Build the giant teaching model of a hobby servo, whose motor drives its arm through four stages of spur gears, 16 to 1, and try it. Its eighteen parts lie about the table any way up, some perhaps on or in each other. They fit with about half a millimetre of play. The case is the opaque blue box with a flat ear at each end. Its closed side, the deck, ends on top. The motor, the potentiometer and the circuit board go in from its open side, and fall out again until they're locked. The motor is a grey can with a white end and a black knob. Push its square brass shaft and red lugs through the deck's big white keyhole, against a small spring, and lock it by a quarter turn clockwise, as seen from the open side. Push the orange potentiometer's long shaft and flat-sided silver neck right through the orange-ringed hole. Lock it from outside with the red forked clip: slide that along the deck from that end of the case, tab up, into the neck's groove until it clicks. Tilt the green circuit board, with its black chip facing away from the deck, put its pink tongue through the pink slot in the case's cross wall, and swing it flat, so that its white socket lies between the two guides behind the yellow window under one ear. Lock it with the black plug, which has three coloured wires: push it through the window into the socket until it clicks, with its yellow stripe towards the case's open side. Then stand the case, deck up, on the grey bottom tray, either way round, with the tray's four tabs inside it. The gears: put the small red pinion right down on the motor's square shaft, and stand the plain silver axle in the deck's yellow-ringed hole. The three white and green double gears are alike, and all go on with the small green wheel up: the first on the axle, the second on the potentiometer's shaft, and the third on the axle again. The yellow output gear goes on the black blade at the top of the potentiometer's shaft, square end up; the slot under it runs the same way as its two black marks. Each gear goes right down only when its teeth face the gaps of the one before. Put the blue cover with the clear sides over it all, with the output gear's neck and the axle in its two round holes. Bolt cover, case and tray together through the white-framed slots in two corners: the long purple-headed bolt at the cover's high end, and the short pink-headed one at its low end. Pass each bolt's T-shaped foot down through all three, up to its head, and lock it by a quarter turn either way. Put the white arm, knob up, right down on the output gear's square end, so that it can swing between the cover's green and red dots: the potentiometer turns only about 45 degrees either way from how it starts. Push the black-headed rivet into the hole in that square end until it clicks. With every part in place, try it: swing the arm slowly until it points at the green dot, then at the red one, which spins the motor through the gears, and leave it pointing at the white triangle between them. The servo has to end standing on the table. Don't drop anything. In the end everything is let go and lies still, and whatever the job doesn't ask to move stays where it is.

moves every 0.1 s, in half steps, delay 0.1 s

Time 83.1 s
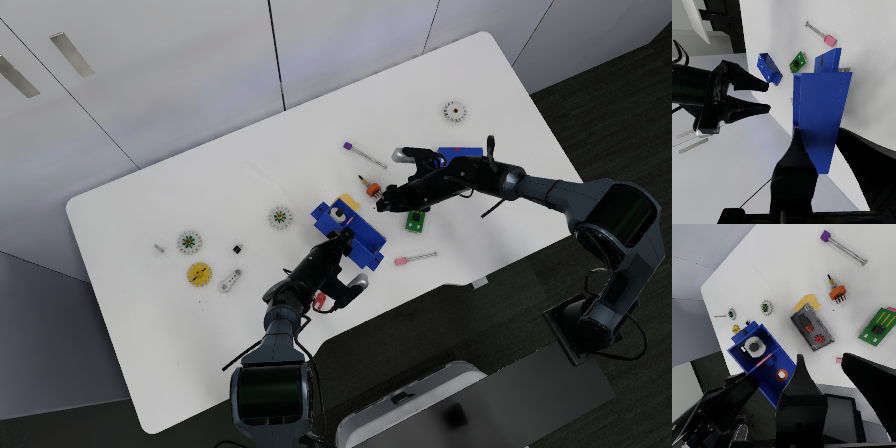C575 R533759333451587504585547522051 L508757317544562565450577460046

R529530523551484491500 L500502491
R519538531550482488500 L499502493
R511544538551482486500 L500500496
R501558545547482485500
R496572547546482482500
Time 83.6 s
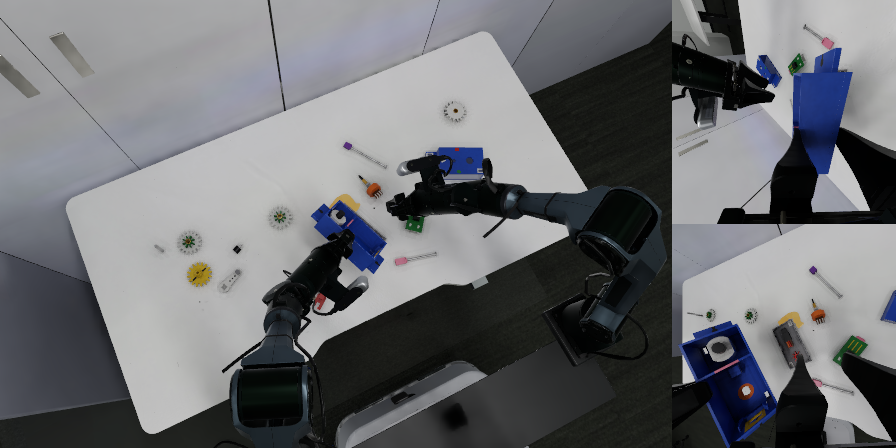C575 R538767339456586526585530543051 L508757316544563564449576460046

R495554533533486487500
R487552533529486489500
R480554537528488491500
R477558540531486490500
R480536528523490493500
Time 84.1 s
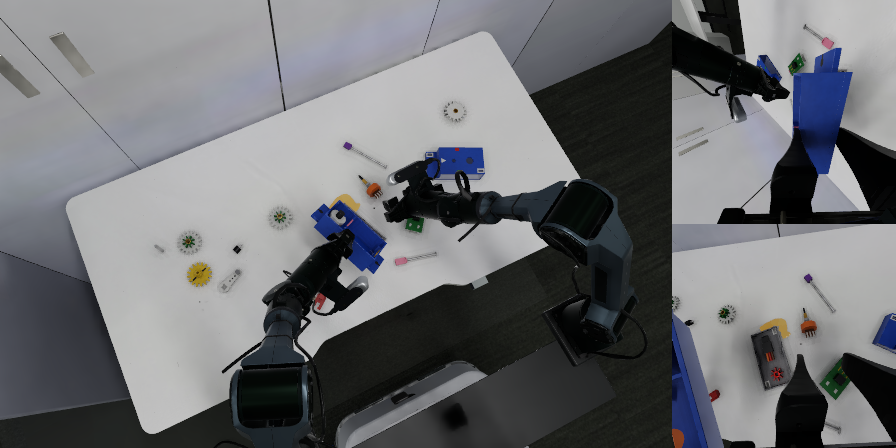C575 R537781345462585537583513555051 L508757316544563564449576460046

R480528524520490496500
R479524521517492497500
R481528522516494499500
R483526518517492497500
R483520517514494498500
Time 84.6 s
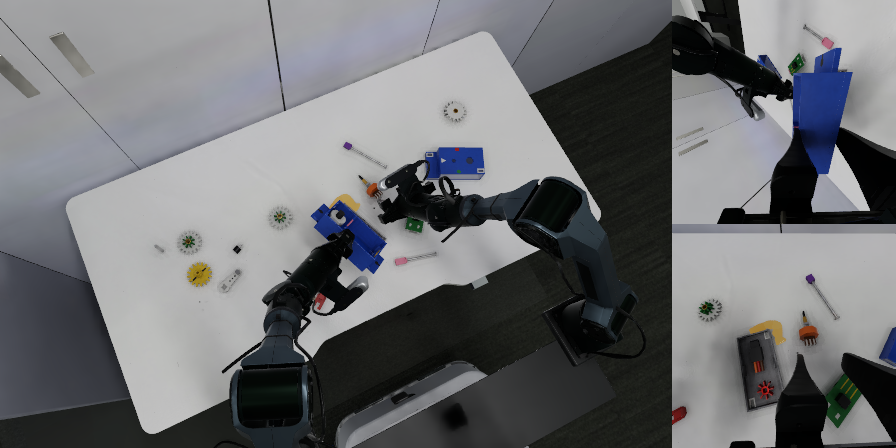C575 R535788349463583542580506559051 L508757316544563564449576460046

R484514515513494500500
R485510513513494500500
R486510511512494499500
R486512511512494499500
R484510510512494499500
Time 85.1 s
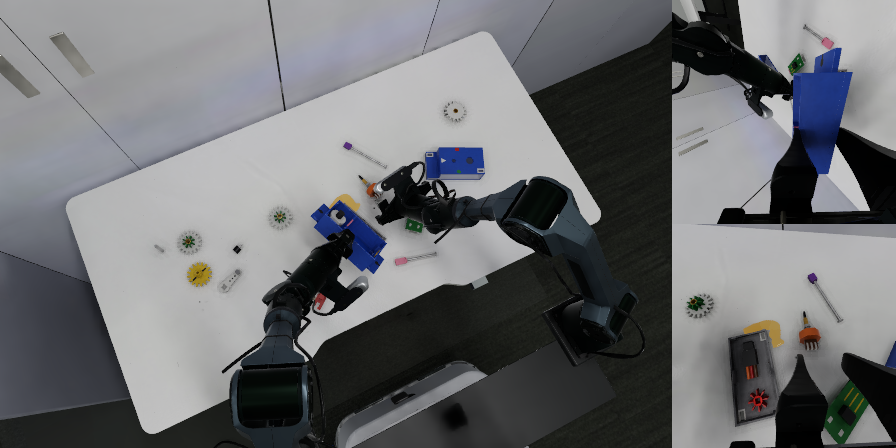C575 R534792350463582544579502561051 L508757316544563564449576460046

R487504509511496501500
R488498507508496502500
R490496507508498502500
R491496505506498501500
R491496505506498501500
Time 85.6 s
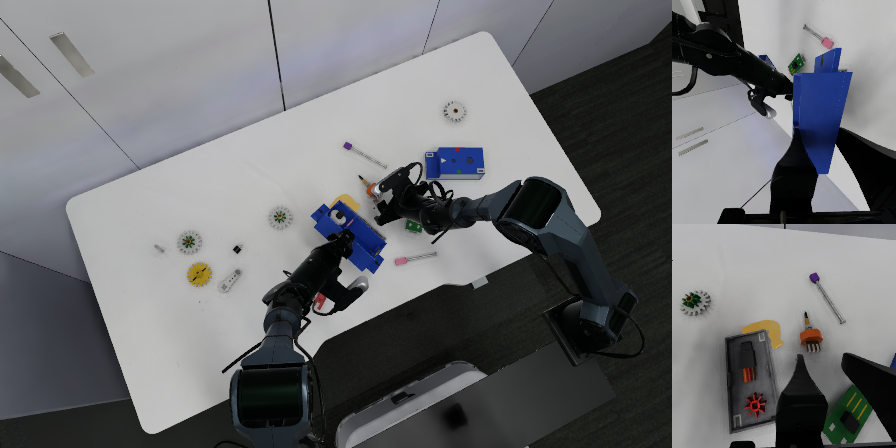C575 R534793351463581545578501562051 L508757316544563564449576460046

R491496505506498501500
R492496503
R496498503
hold
hold
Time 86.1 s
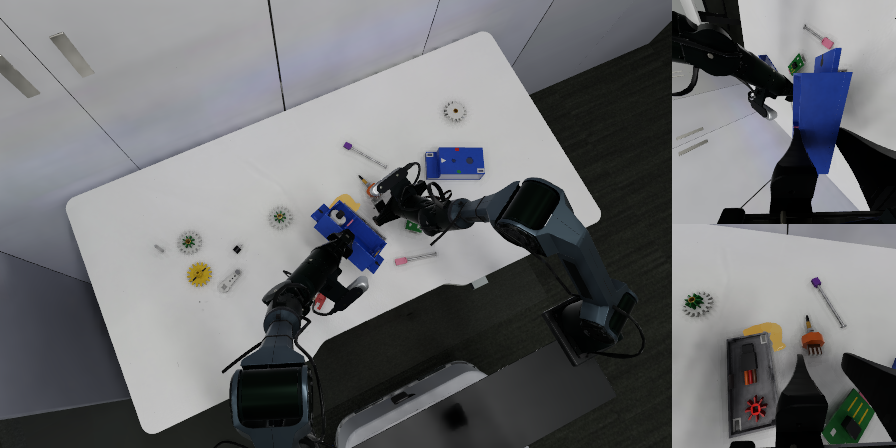C575 R533793351463580547577499564051 L508757316544563564449576460046

hold
hold
R497512507499500502491
R494524513499502502491
R495528515501502503494
R496524514
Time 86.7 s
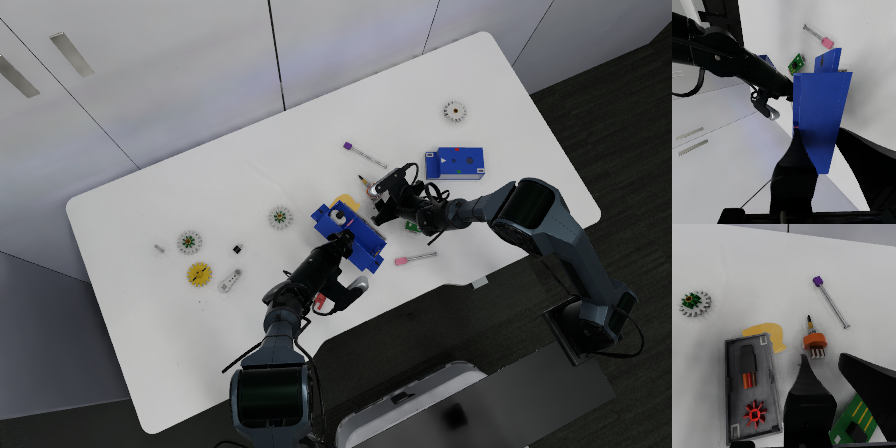C575 R532796352462580547577499563043 L508757316544563564449576460046

R498520514
R498516514
R499514513
R499514513
R499514513
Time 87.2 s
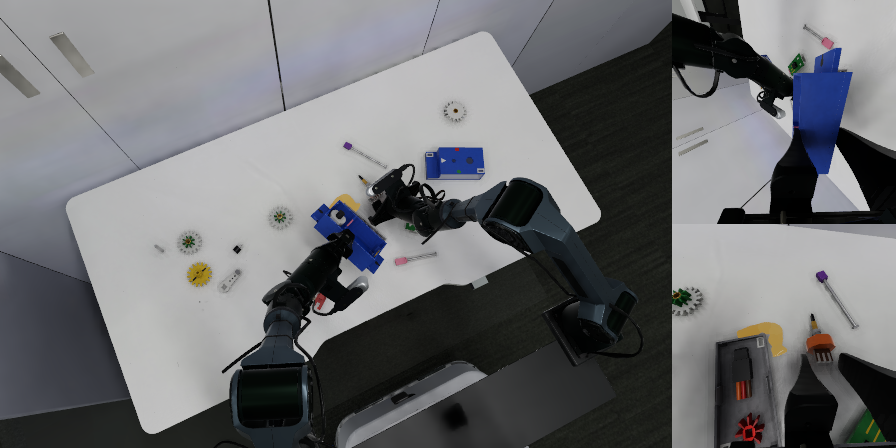C575 R531800353462580547577499564043 L508757316544563564449576460046

R499512511
R503506508
R504502506
R504500506
R504500506
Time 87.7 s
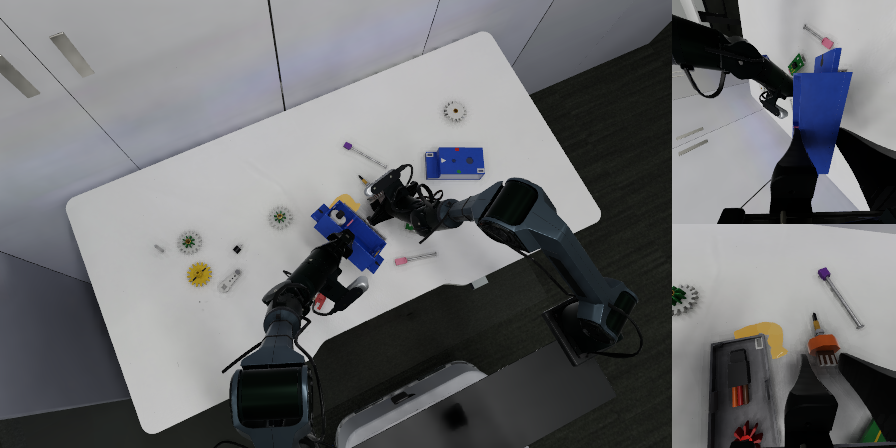C575 R530801354462580547577499564043 L508757316544563564449576460046

R504498506
R502498505
hold
hold
hold
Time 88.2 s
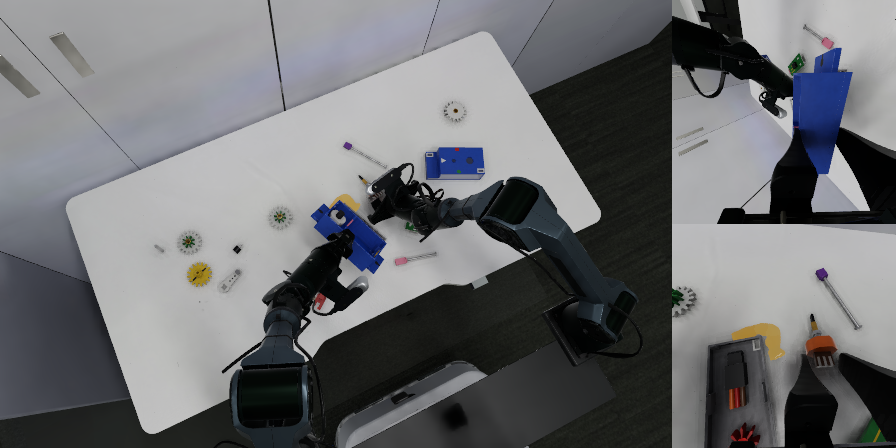C575 R531801355462579547578499563043 L508757316544563564449576460046

hold
R500500500500500500464
R500500500500500500464
R500500500500500500479
R500500500500500500488
R500500500500500500488
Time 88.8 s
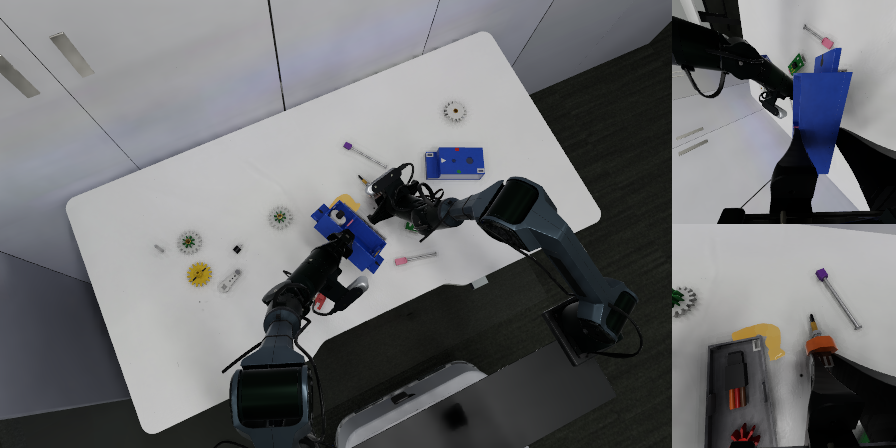C575 R530801355462579547578499563019 L508757316544563564449576460046

R500500500500500500488
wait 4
R500476500 L504530495491492496490
R503454499 L510560489481482489490
R503456499 L510556489482484492490
R504466495509488495490 L509570485478480490490
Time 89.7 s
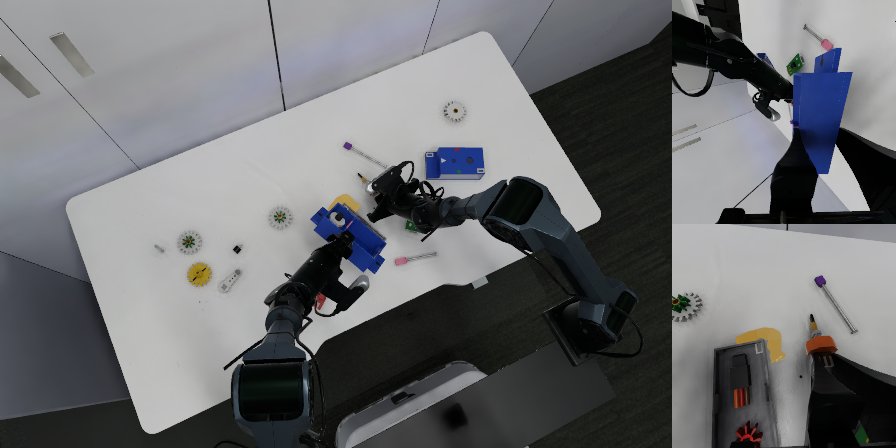C575 R530796355461578548577500563019 L508763315542565563455575452046

R506478492517476492490 L509576486475474486490
R508486493515480492490 L507562490481480489490
R502476496520474494490 L506538492487488494490
R499468497525470494490 L506514496
R500458496530464492490 L507508499
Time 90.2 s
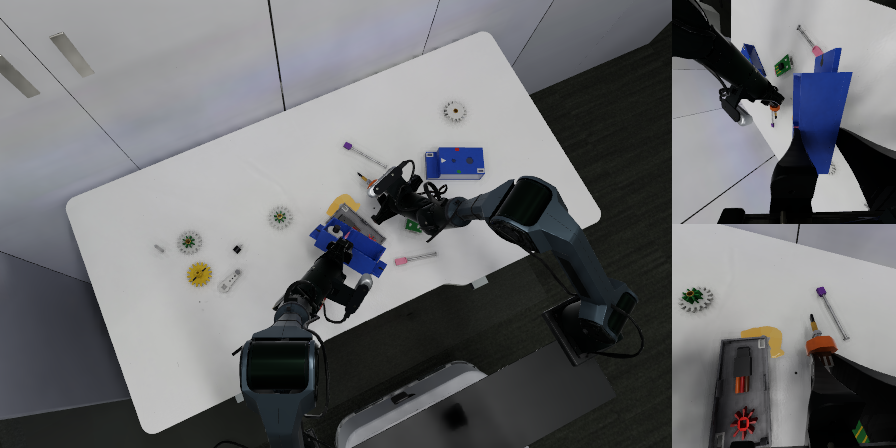C575 R531794354458576549569492572019 L508771313539570560464572440046

R498456495532462493490 L505508498
R498452495534462494490 L505506498
R499450493534462494490 L505506498
R500448491534462494490 L503504499
R501446489535462492490
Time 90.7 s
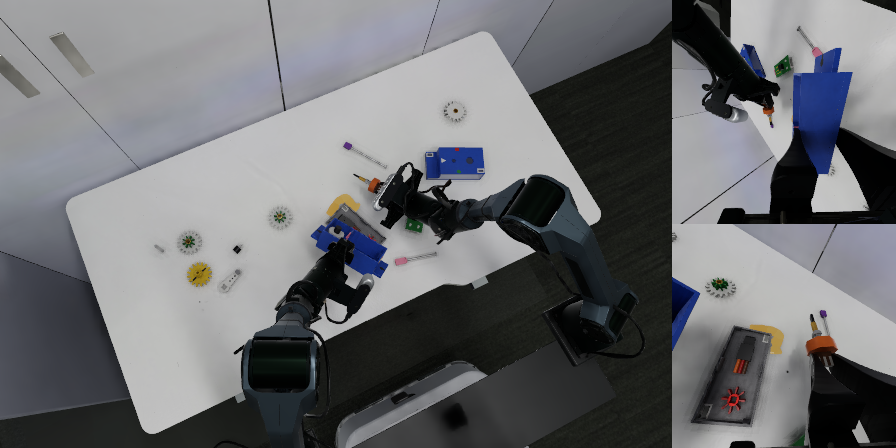C575 R530785353447567552546472584019 L509772313539570560465571439046

R499446488535462492490
R500446487534460494490
R499446484532460493490
R500446482532462493490
R500448482534462494490
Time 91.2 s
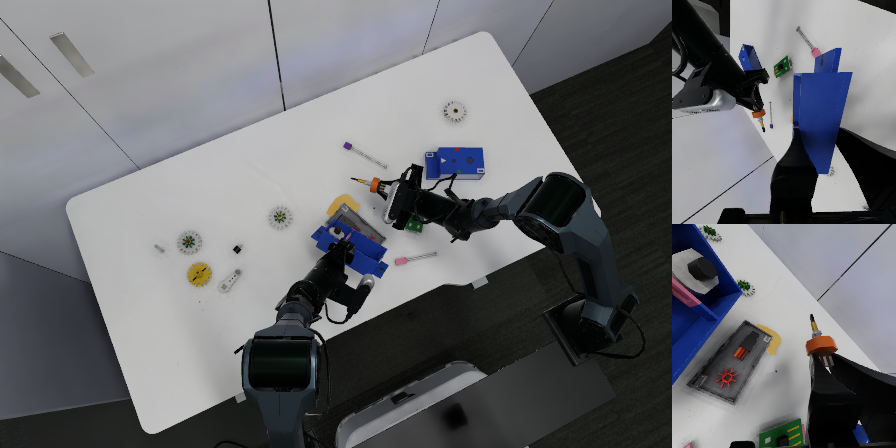C575 R530775351436559549522452585019 L509772313539570560465571439046

R500450482534462494490
R500452480534462494490
R499452478534462494490
R499454478534462494490
R499456478532462493490
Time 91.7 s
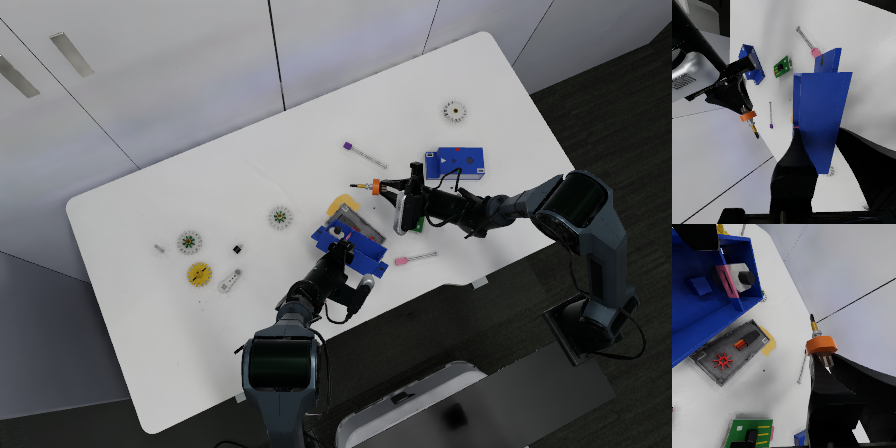C575 R530767347426552543498434575019 L509772313539570560465571439046

R500458476532462493490
R501460474532462493490
R499464473531462495490
R499468473531462495490
R499470473531462495490
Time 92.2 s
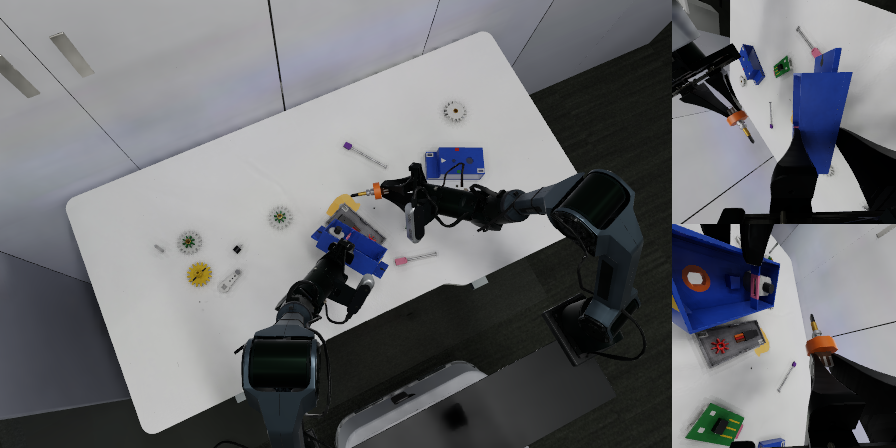C575 R529760344419548533477421557019 L509772313539570560465571439046

R500472471532462493490
R500476471532462493490
R500478471531460495490
R500482471531460495490
R498482472533462496490
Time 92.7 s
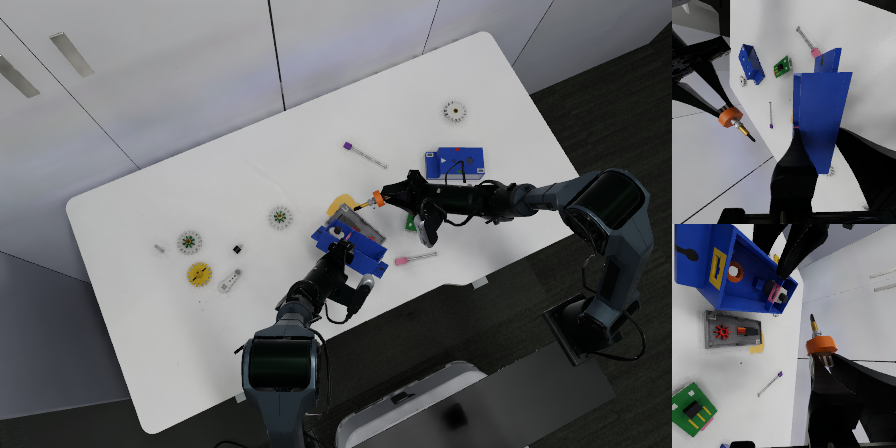C575 R530757339414547520460414532019 L509772313539570560465571439046

R496482476533462496490
R493482477532462497490
R494486480532462497490
R495490478532462497490
R494492480533462496490
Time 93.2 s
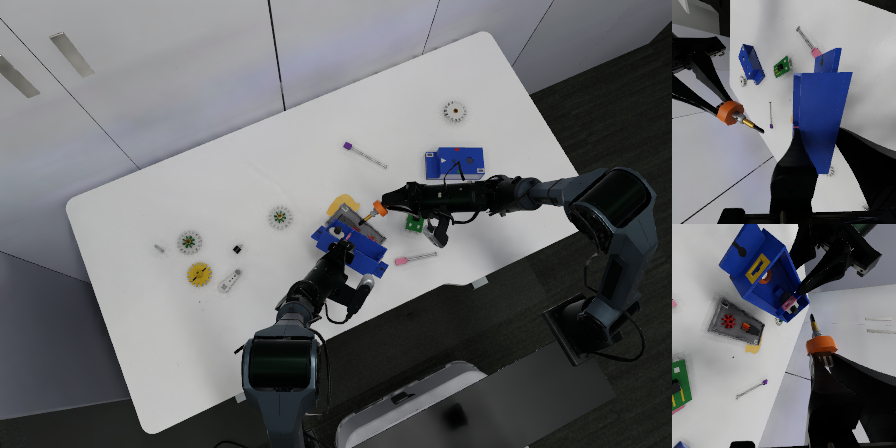C575 R529755334412548506452412501019 L509772313539570560465571439046

R494496480533462496490
R494500480533462496490
R496504480531462495490
R495508478531462495490
R494514475529462494490
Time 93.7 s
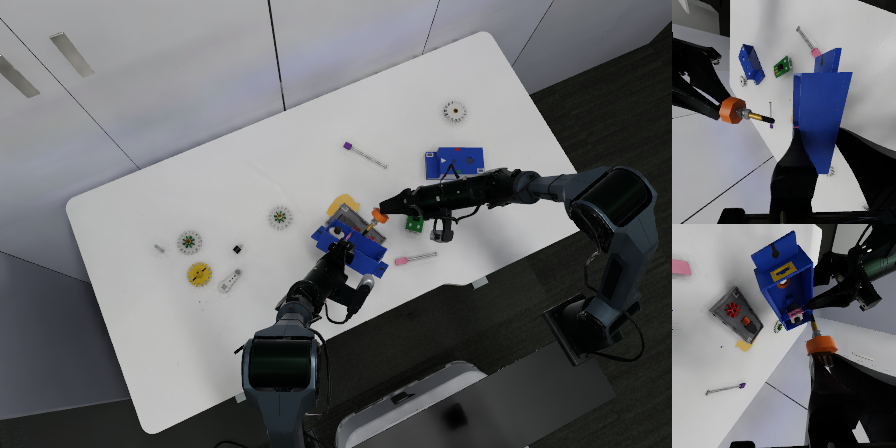C575 R528755330414550494454417469019 L509772313539570560465571439046

R494518475530462492490
R493518477530462492490
R491524476528466493490
R490530473526470492490
R488532474516480494490
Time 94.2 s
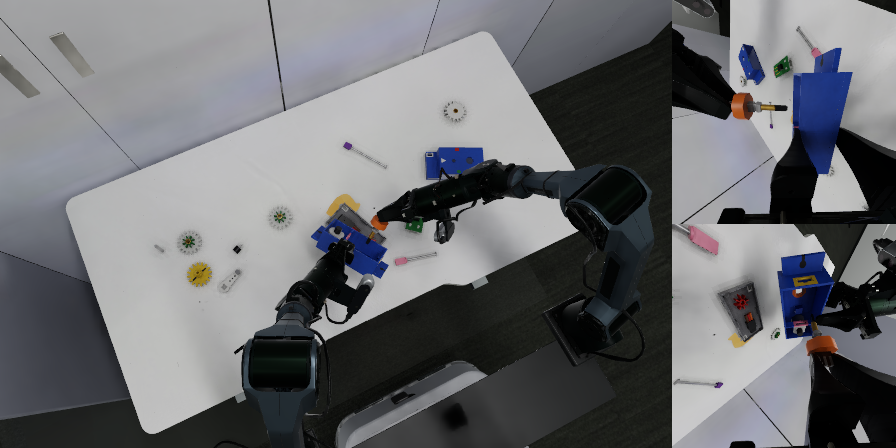C575 R527757327418555483462426444019 L509772313539570560465571439046

R489530477509490495490
R491526482
R492522485
R493522488
R493522486
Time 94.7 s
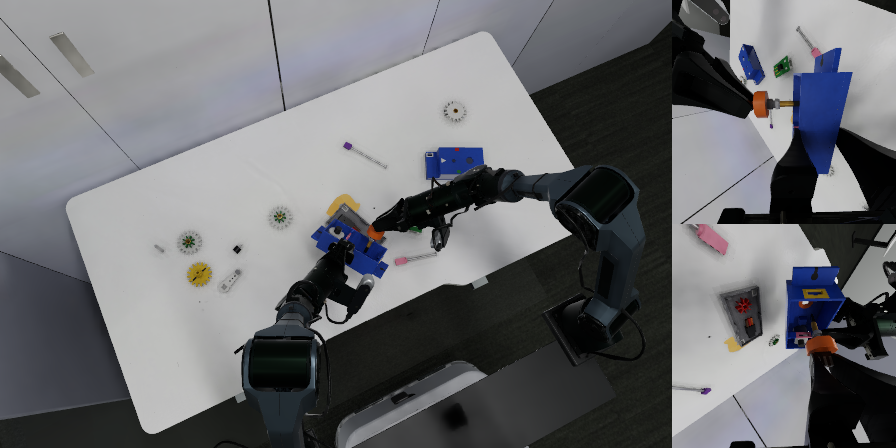C575 R525761324420557481465430439019 L509772313539570560465571439046

R494524484
R496522485
R499518488
R502514492
R503512493
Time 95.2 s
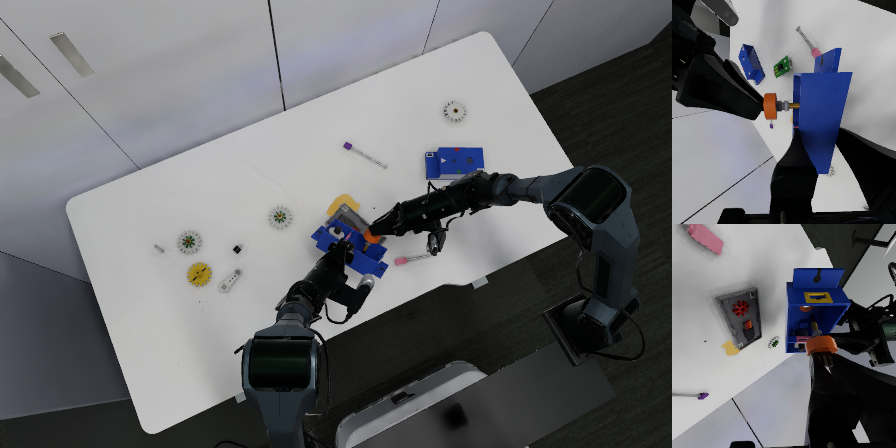C575 R523763322420557481465430438019 L509772313539570560465571439046

R503512493
R503510495
R502506496
hold
hold
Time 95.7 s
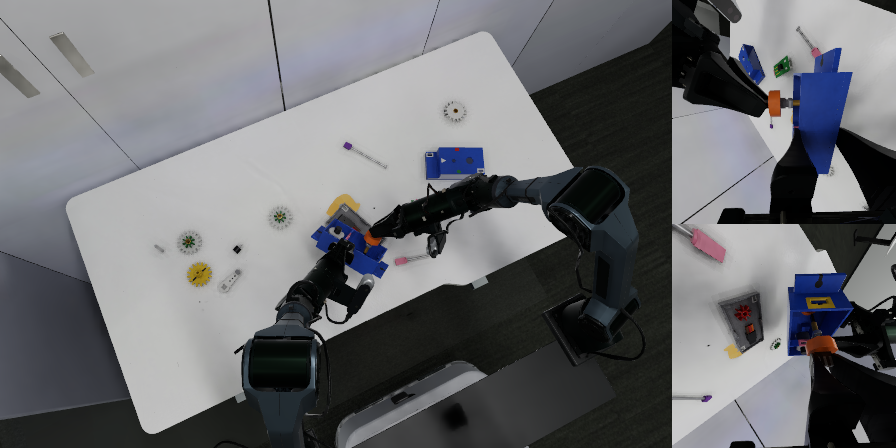C575 R524764321420558482463430440019 L509772313539570560465571439046

hold
hold
R501504498
R500510496497500501490
R501512494
R499508493
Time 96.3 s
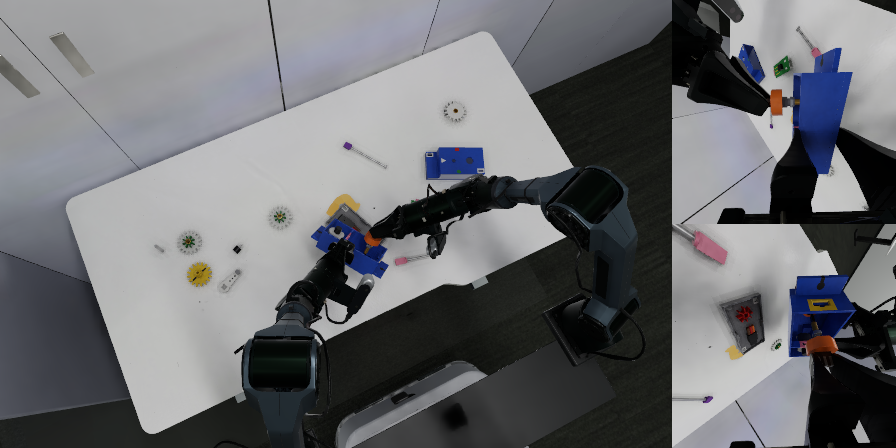C575 R524766321421558482462430440019 L509772313539570560465571439046

R498500495
R497496496
R497496496
R497496496
R497496496
R499496497
R499496497
R499496497
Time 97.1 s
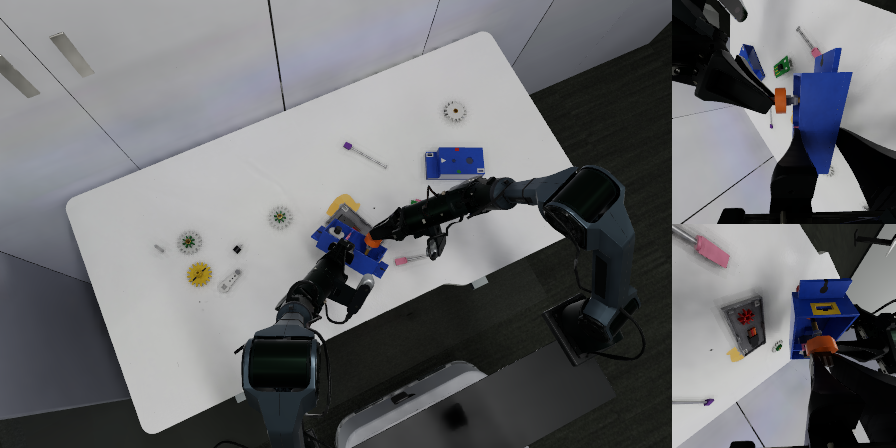C575 R524766321420558482463429440019 L509772313539570560465571439046

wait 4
R500502500
R498504499
R497506496
R495506496
R496506494
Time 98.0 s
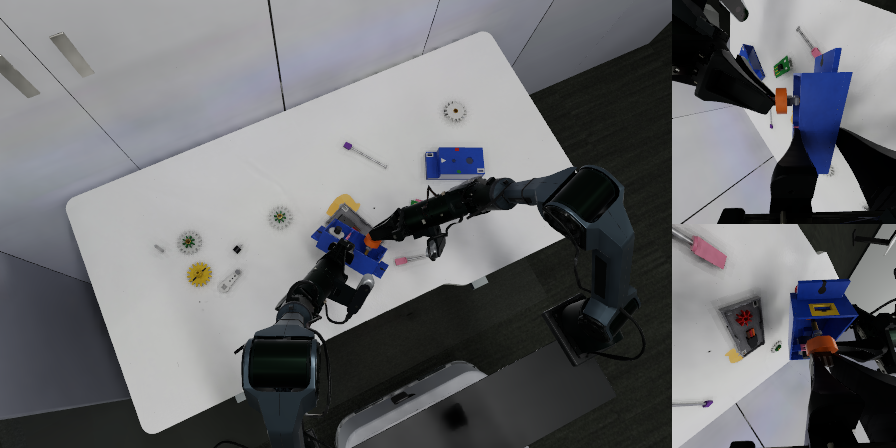C575 R524766320420557481463429440019 L509772313539570560465571439046

R496506494
R496508494
R496508494
R497506496
R497504496
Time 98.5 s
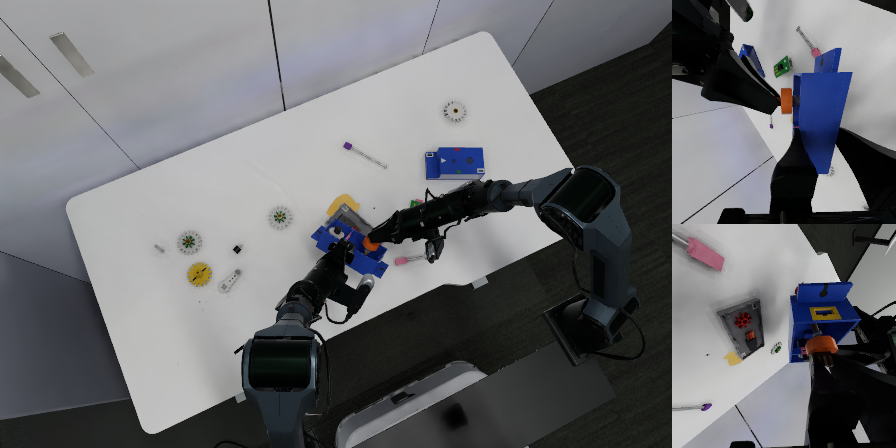C575 R523767319420557481463429440019 L509772313539570560465571439046

hold
hold
hold
hold
R496508494
R493512490
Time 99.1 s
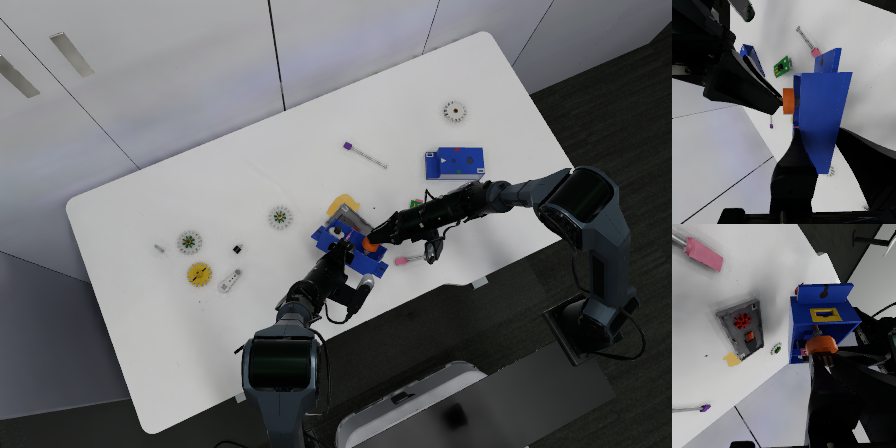C575 R523768319420557481463429440020 L509772313539570560465571439046

R493516488
R494516489
R493514490
R496510494
R494508493
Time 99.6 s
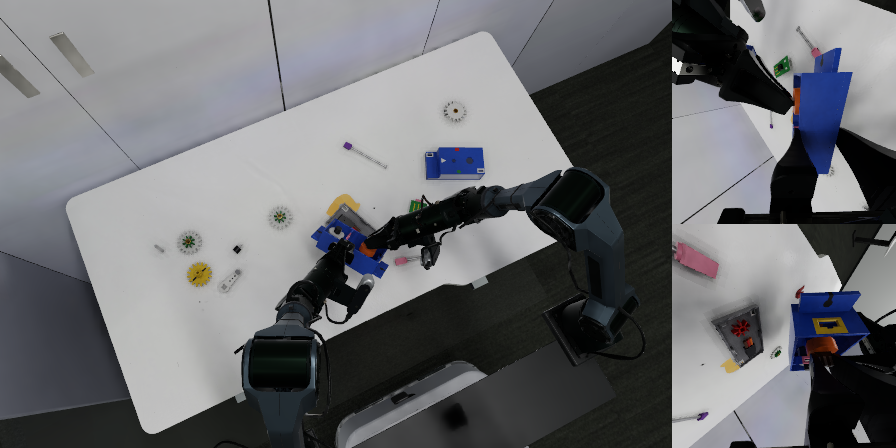C575 R522770316420557481463429440020 L509772313539570560465571439046

R495510491
R495510491
R498506495
hold
hold
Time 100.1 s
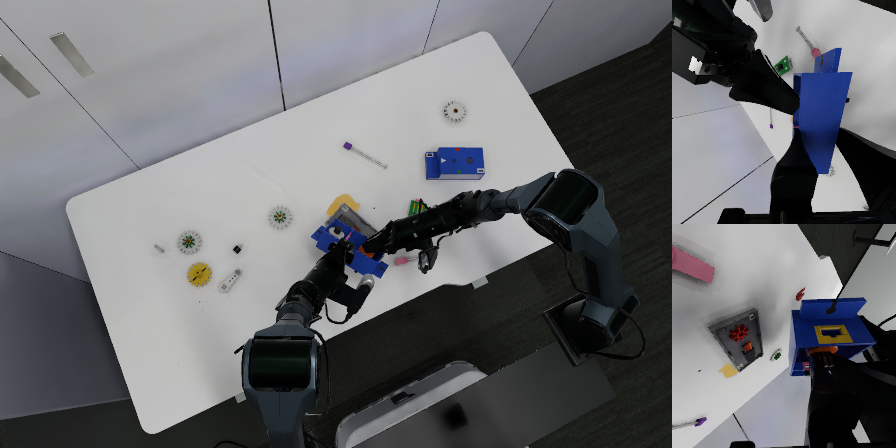C575 R521772315420557481463429440020 L509772313539570560465571439046

hold
R501504498500502500490
R502506496
R500506496
R498504495
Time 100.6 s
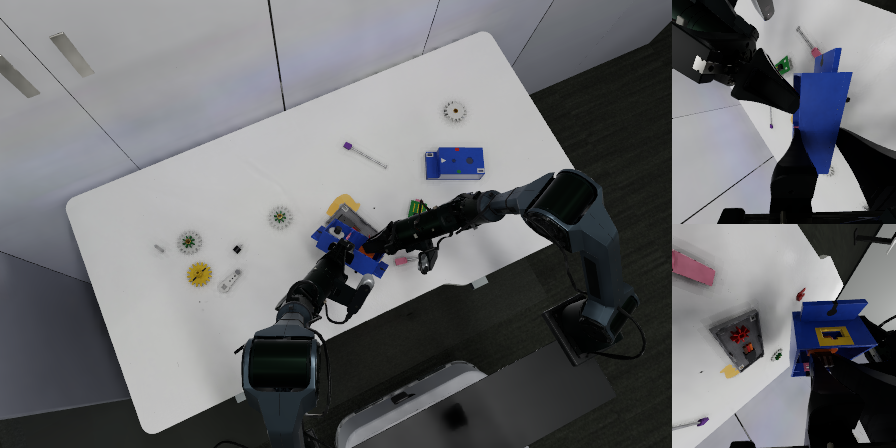C575 R521773315420558482462429440020 L509772313539570560465571439046

R495504496
R495504496
R495504496
R495504496
R495504496
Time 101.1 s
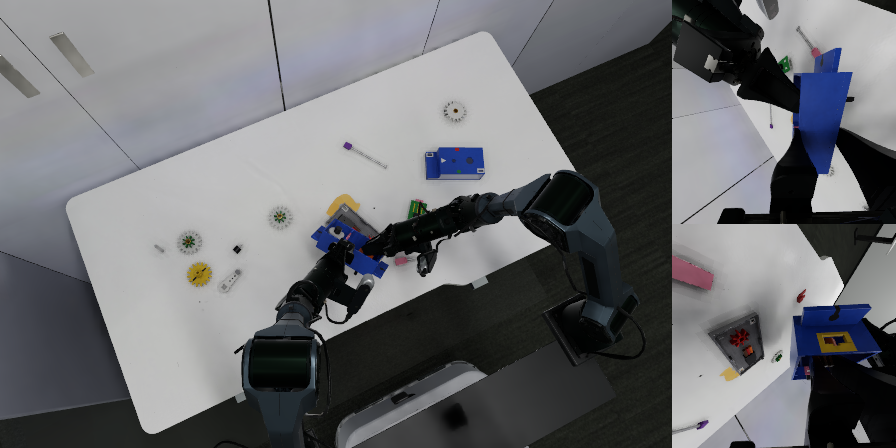C575 R520774314420558482462429441020 L509772313539570560465571439046

hold
hold
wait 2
R497502496
R494506493
R494506493
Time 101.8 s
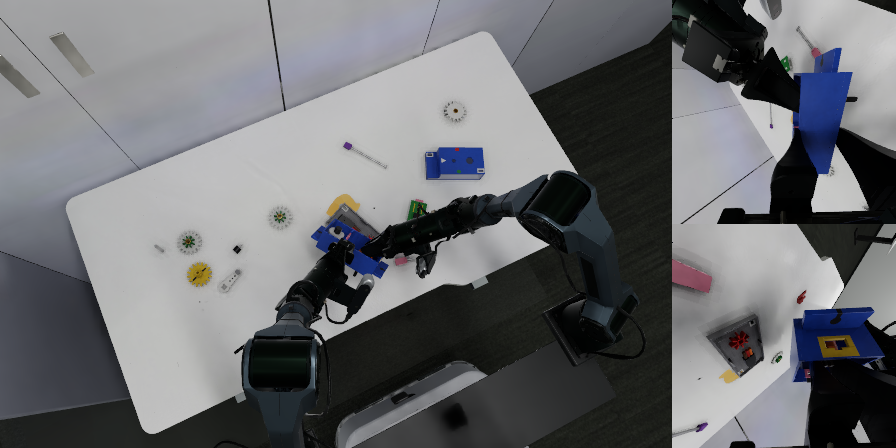C575 R520775313420558482462429441020 L509772313539570560465571439046

R494506493
R497506492
R498504495
R500504496
R500502496
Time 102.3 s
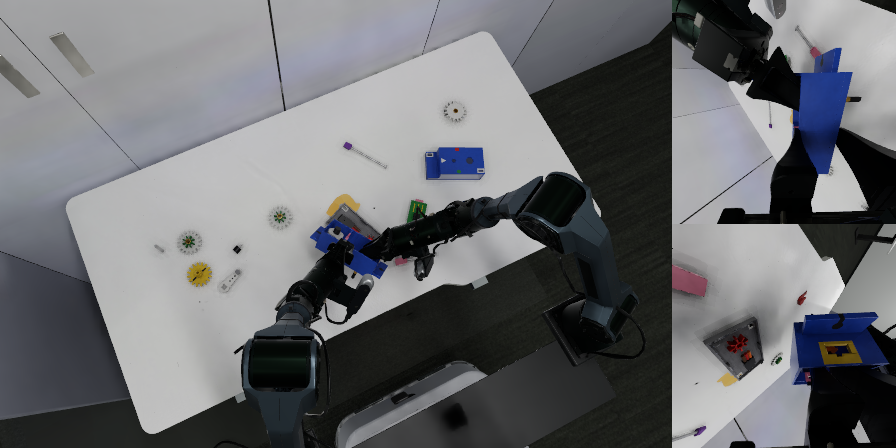C575 R519776312420557482462429441020 L509773312538571559465571439046

R500502496
R500502496
R502502496
R502502496
R502502496
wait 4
R499502497498500499514
R499502497498500499510
R501500498498500499506
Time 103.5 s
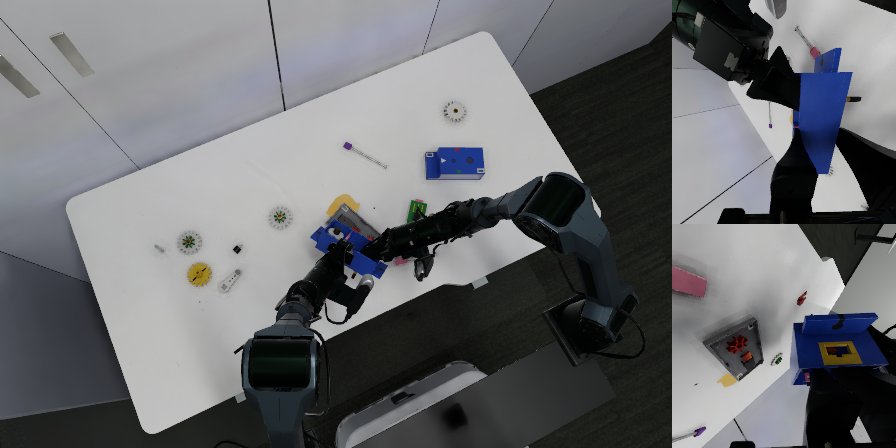C575 R519776312420557482462429441029 L509773312538571559465571439046

hold
hold
hold
hold
hold
hold
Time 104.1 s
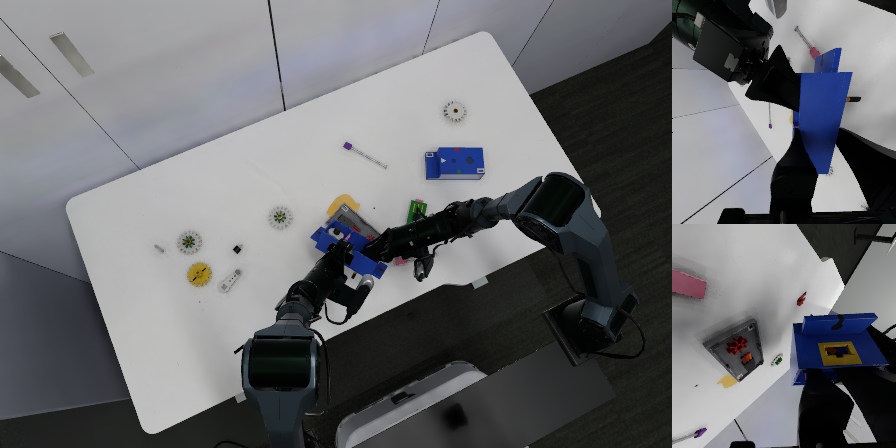C575 R519776312420557482462428441029 L509773312538571559465571439046

hold
R512486512
R526472525
R534460531
R538454542
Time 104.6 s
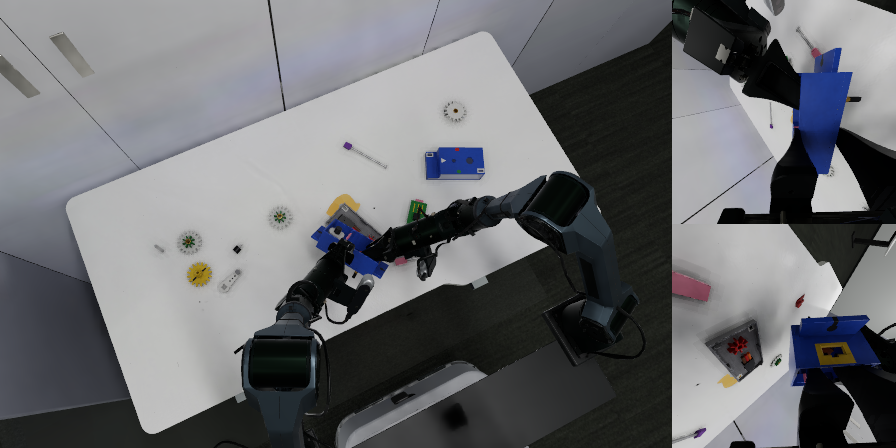C575 R521774312421558480463428441029 L509772313539570560465571439046

R535450543 L498504499
R536450541 L498504499
R524464529 L496504498
R513478519 L497504496
R505488513 L496504498
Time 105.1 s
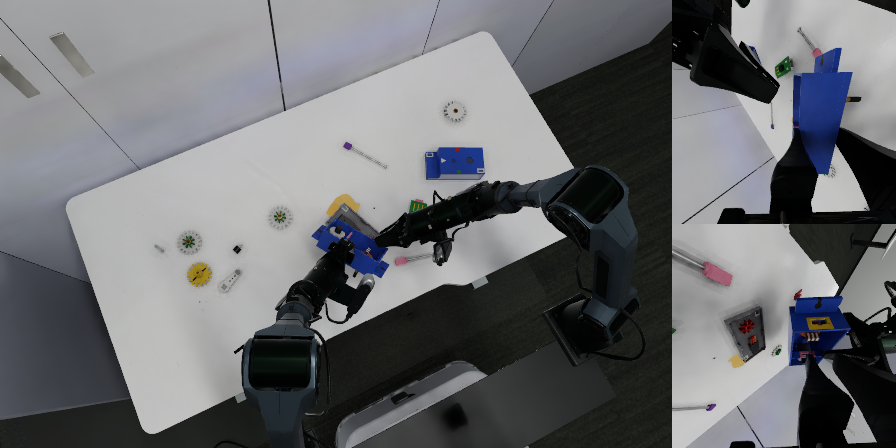C575 R528767317421558480463428441029 L510772313539570560465572440046

R503490512 L497504496
R502490514 L496502498
R502490514 L498502499
R501492512
R499494506
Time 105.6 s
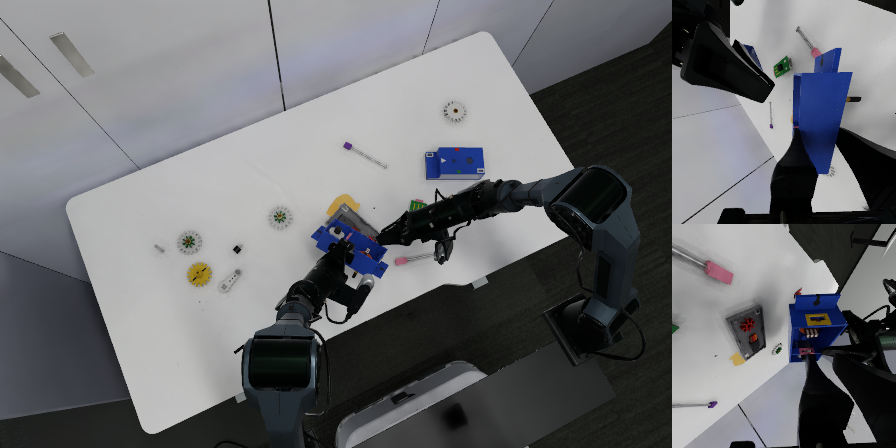C575 R528766319420557481463428441029 L509772313539570560465571439046

R498498504
hold
hold
hold
R499500502500502500523 L474490512501486498490
R499500502500502500523 L449480525499472497490
